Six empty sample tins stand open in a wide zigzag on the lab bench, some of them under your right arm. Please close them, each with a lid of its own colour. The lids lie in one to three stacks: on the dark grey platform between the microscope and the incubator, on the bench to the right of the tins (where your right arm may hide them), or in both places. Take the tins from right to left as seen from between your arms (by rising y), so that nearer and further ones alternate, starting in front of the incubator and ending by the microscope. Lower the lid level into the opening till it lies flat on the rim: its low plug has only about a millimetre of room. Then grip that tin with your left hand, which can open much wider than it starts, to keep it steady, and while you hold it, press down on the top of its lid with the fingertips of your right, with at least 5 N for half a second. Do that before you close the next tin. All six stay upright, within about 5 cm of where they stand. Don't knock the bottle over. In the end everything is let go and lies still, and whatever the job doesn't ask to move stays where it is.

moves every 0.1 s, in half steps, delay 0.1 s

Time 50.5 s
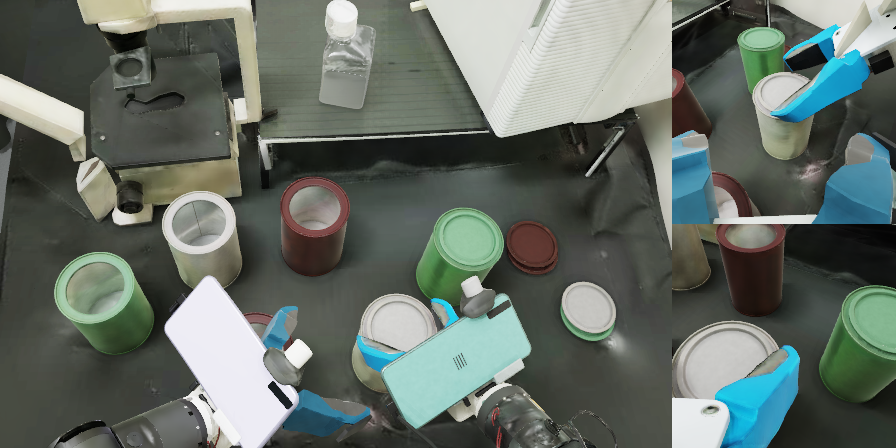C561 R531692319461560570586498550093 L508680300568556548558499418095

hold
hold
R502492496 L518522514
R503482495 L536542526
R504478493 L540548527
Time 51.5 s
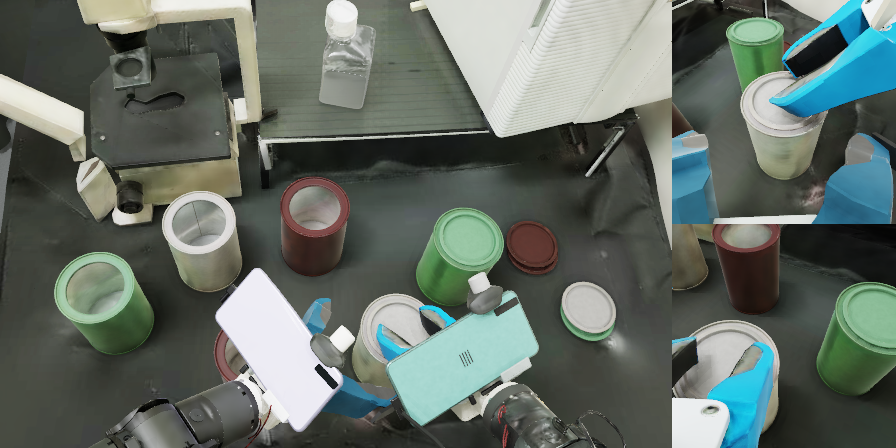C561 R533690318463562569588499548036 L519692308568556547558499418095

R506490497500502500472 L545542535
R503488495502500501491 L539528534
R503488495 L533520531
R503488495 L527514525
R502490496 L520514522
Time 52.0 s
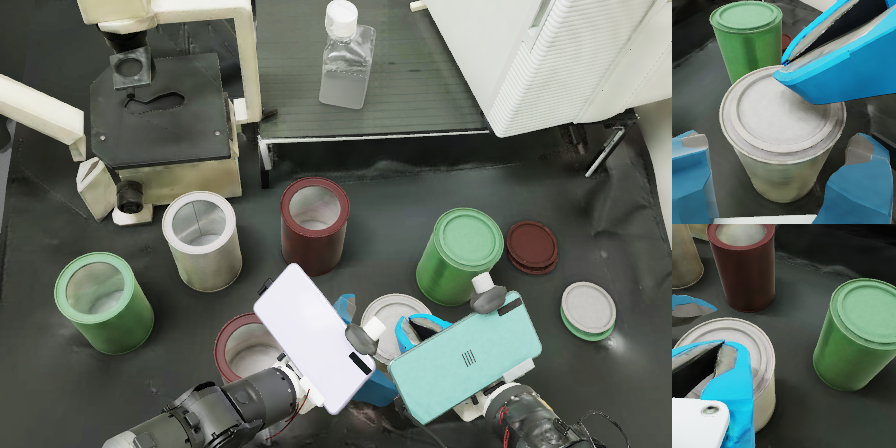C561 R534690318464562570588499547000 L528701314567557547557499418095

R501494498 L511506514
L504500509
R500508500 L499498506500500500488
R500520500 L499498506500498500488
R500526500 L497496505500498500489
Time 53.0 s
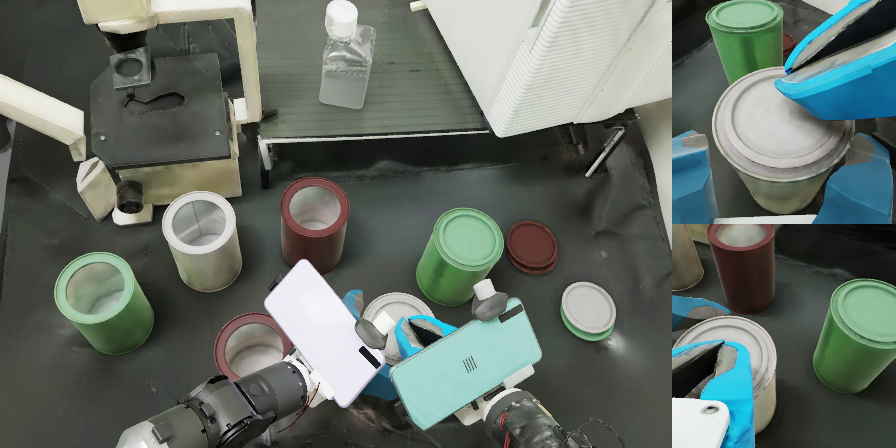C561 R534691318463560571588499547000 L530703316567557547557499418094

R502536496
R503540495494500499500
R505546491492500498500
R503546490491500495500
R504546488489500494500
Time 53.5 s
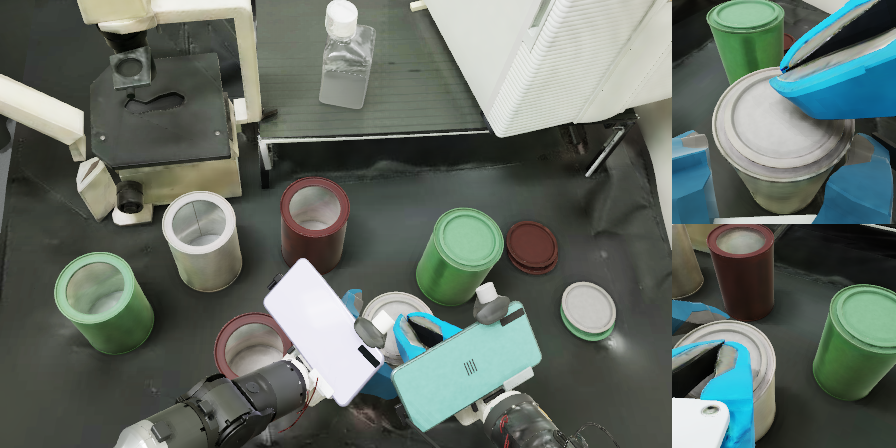C561 R533691319462556573588499547000 L530703316567557547557499418094

R505546487489500494500
R506546488489500494500
R506546488489500494500
R506546488489500494500
R507544486489500494500
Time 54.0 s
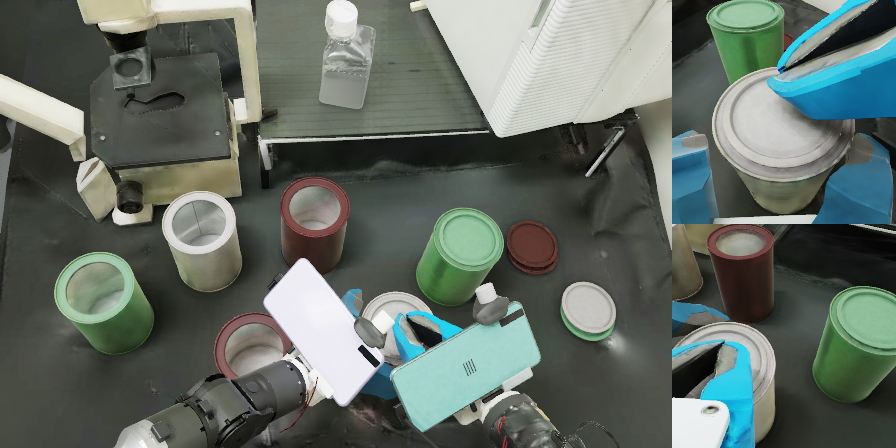C561 R533691320462556574589499547000 L530703316567557547557499418094

R507542486489500494500
R507542486488500494500
R507542486488500494500
R507540486488500494500
R507540486488500494500
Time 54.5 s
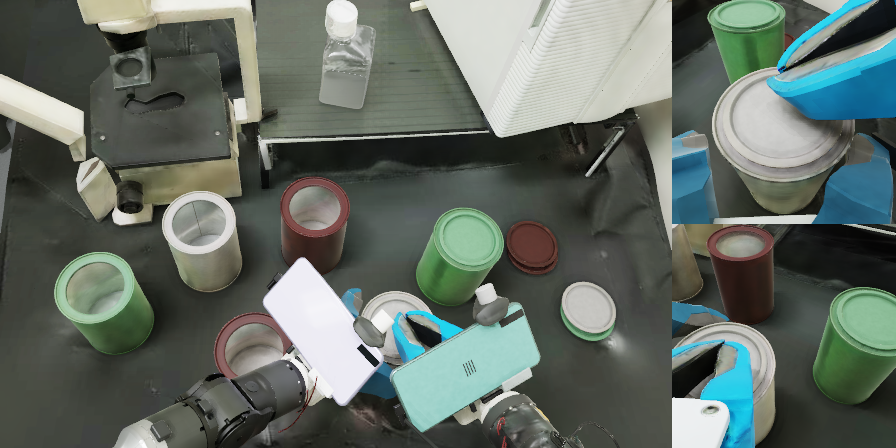C561 R533691320462555574589499546000 L530703316567557547557499418094

R507540486488500494500
R507538486489500494500
R507538486489500494500
R507538486489500494500
R507538486489500494500
R507538486489500494500
R507538486489500494500
R507538486489500494500
R500500500500500500500
L500500500
R501504498
R501504498
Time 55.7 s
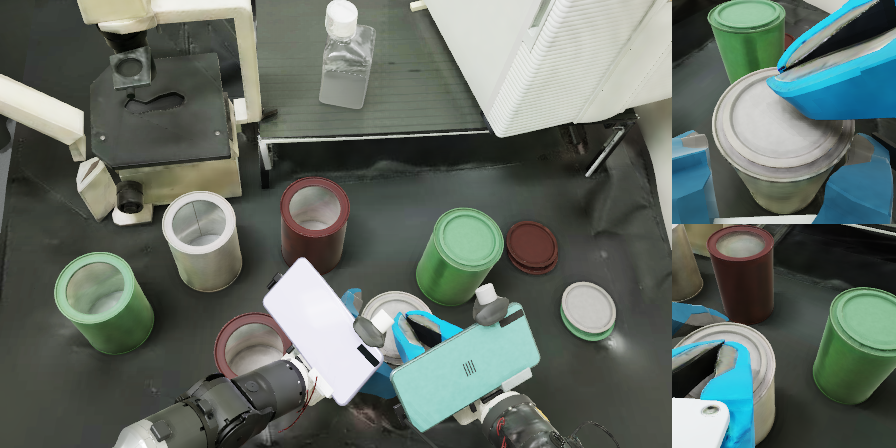C561 R533691320462555574589499546000 L530703316567557547557499418094

R501504498
R501504498
R505508491493500496500
R507512486489500494500
R508514484486500493500
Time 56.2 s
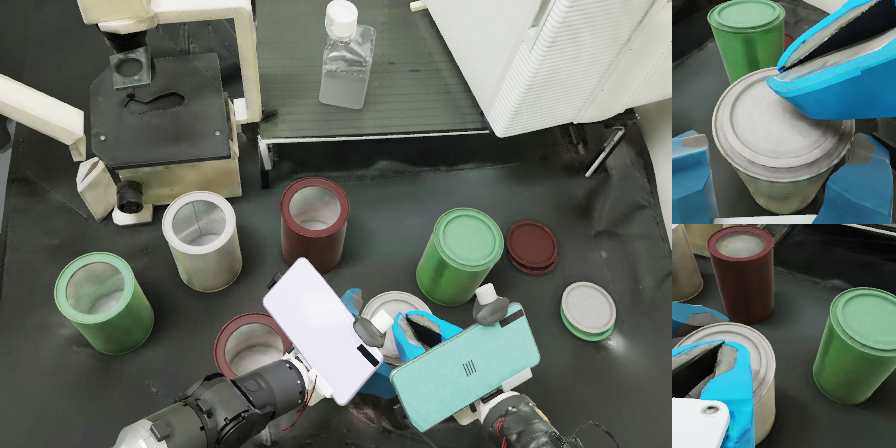C561 R533691320462555574589499546000 L530703316567557547557499418094

R506516488489500494500
R505522491491500495500
R505522491493500496500
R505528491493500496500
R506536489491500495500
R506534489493500496500
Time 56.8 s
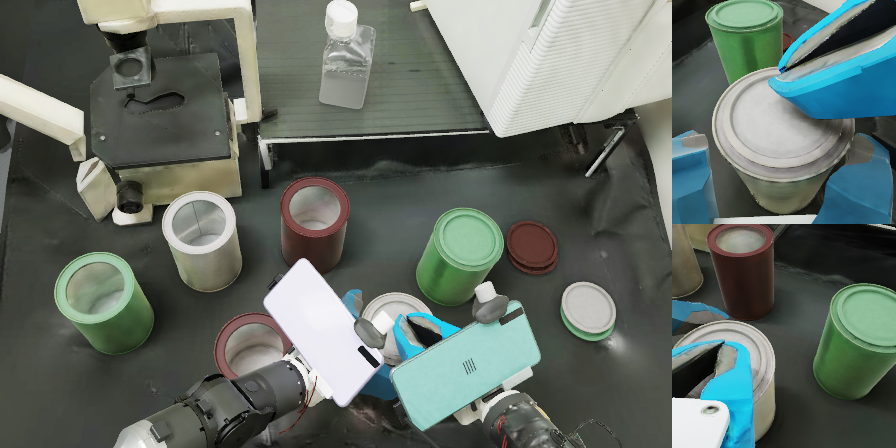C561 R533691319462557573589499546000 L530703316567557546557500418094

R506534489491500495500
R506534488491500495500
R506534488489500494500
R506534488489500494500
R506534488491500495500
R506534488489500494500
R506534488489500494500
R506534488489500494500
R507534486489500494500
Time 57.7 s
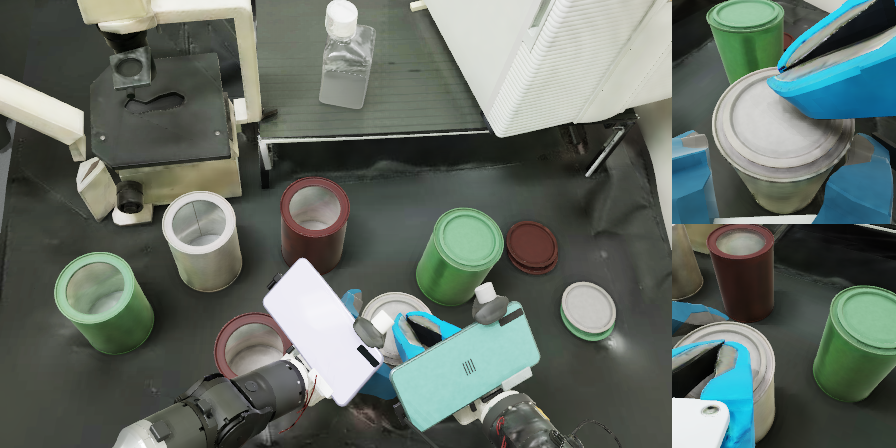C561 R533691320462556574589499546000 L530703316567557547557499418094

R507534486489500494500
R508534489489500494500
R506534488489500494500
R507534486489500494500
R507534486489500494500
R506530488489500494500 L500500500500500500514
R506524488489500494500
R506498488489500494500
R506476488491500495500
R506460489493500496500
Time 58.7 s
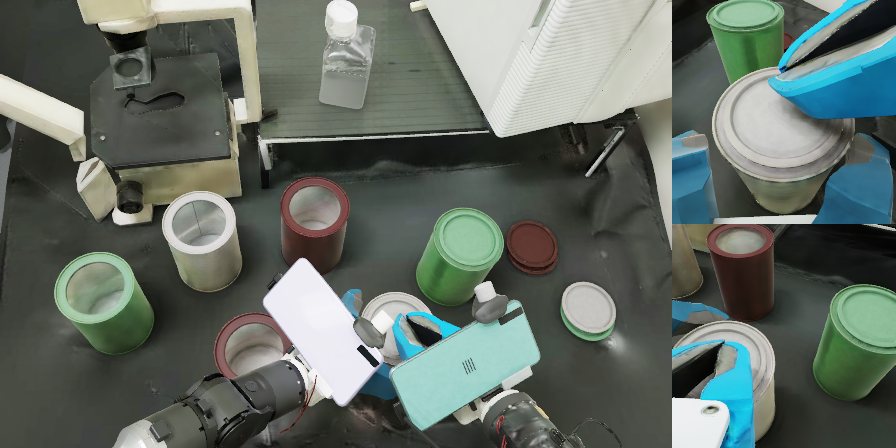C561 R533691319463558572589499546000 L530703316567557547557499418094

R503462495
R498430504 L487480491
R493398510507498504500 L475460483
R490400515511498506500 L477466484
R487414520514498507500 L482488486
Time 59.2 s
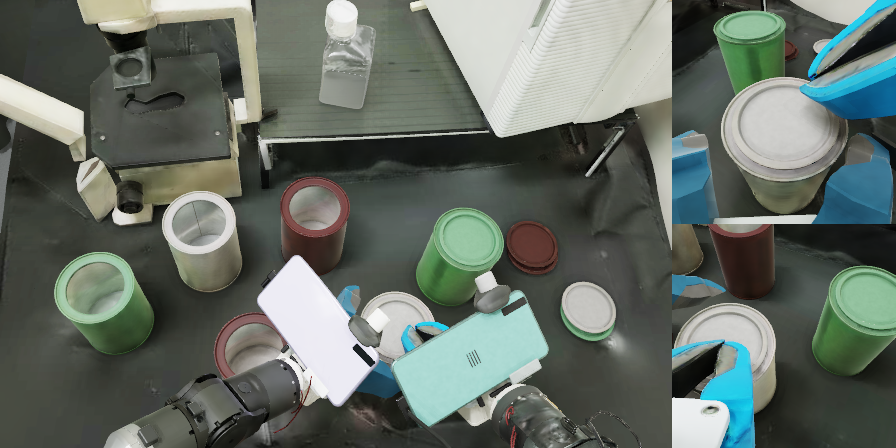C561 R536688315466567566588499547000 L528698315568555548557500418094

R487436520514500507500 L490510488495500504500
R490446520514500507500 L494516490495502504500
R489444521516500508500 L494514490495502504500
R489442521516500508500 L494514490497502505500
R490450520514500507500 L495512493
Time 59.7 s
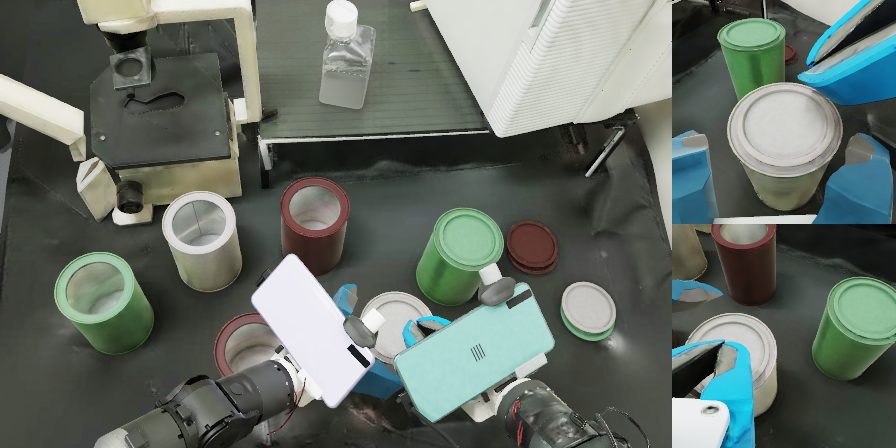C561 R535685315465567566588499547000 L527696315568555548557500418094

R492462516511500506500 L496508495
R496478512507500504500 L499504497
R497490505 L499504497
hold
hold
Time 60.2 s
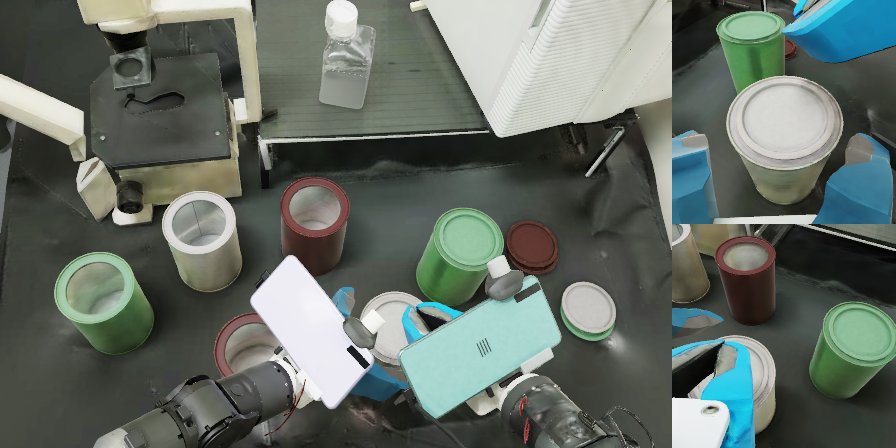C561 R534679318463562570588499547000 L527697314568557547557500418094

hold
hold
hold
R500498500
R500496500
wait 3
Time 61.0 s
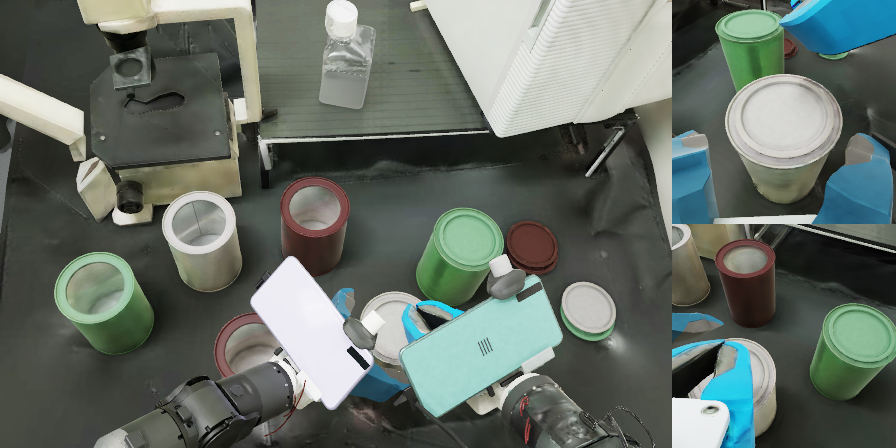C561 R534678318463561570588500547000 L527698314567557547557500418094

hold
hold
hold
hold
R501504498
R501504498
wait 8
L494470495
L486442488
L483434489
R524496519502512501500 L477438492
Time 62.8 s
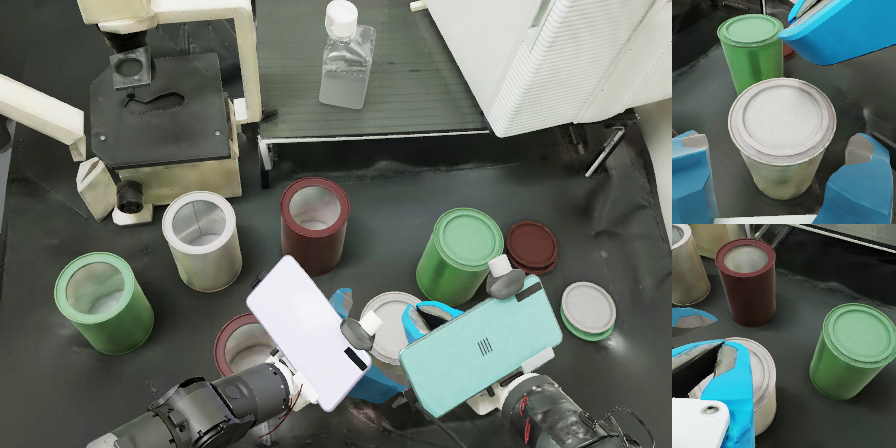C561 R534678318463561570588499547000 L525693313567557547557500418094

R549492537502524501500 L470448493
R561488548502530501500 L467460494500498500500
R564480554504532502540 L462470507498494499500
R568476560505532503540 L458478521499490497500
R573474563505532503540 L456484529499488497500
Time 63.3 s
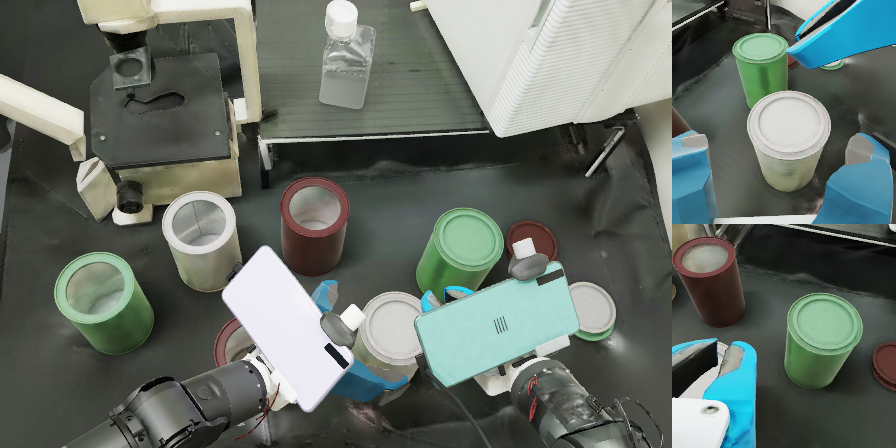C561 R544678324475563574595499533022 L519684312567556548558500419094

R550478546506522501540 L468490522500490500500
R547480545506520501540 L468498522500490500500
R553482550506522501531 L463504524497490501500
R568482560506528501514 L457504532499488502500
R554482548508522502500 L467502524500490500500
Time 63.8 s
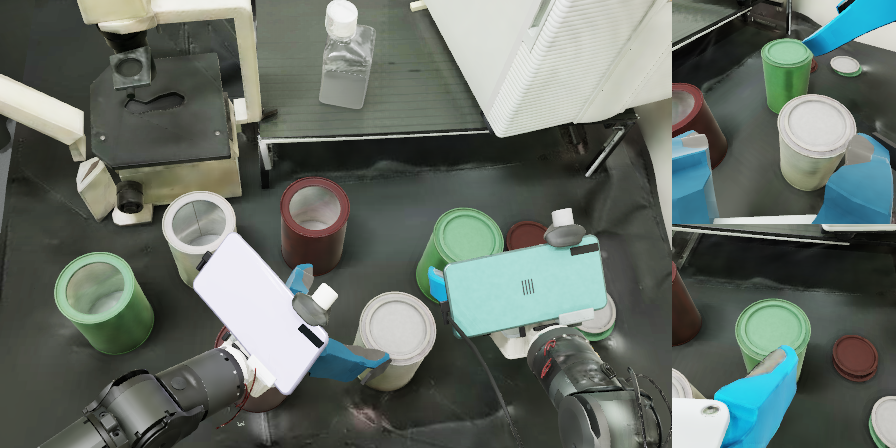C561 R555677333488563577599499516091 L512682317564555554564500423094

R556488549508520502500 L468504522500490500500
R561494552506520501500 L463504528500490500500
R569494558506522501500 L456500536500486500500
R550490546506516501500 L467496528501490498500
R550494546507516499500 L468496526501490498500
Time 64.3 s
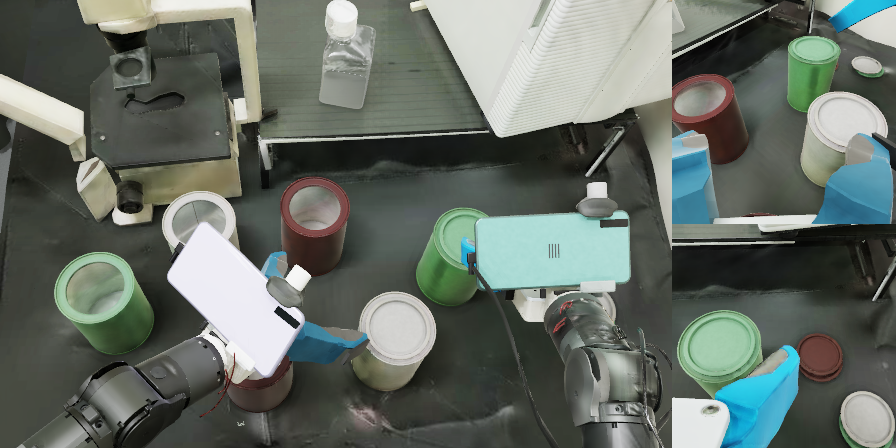C561 R568679343500564577600499501093 L505682322560555558570500428094

R556500552507516499500 L465496529503488499500
R567506557508518502500 L460496533501486498500
R553500546509514500500 L470496527501490498500
R551504545507512499500 L469498529503490499500
R554512548507514499500 L465496532503488499500
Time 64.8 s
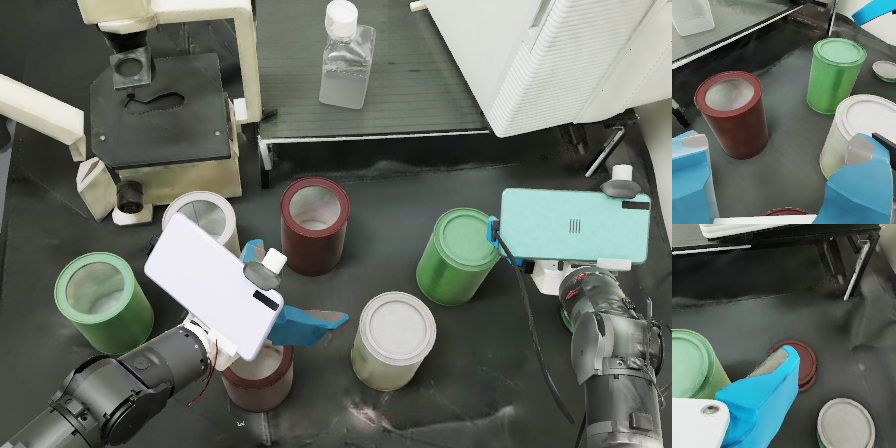C561 R578682351507563577600499491093 L499682326556555562574500433094

R566520555507516499500 L459494535502486496500
R550510542507512499500 L467496528501490498500
R546520537507510499500 L467496528503490499500
R546534537507510499500 L466496530503488499500
R553548541504510500500 L460494533504486497500
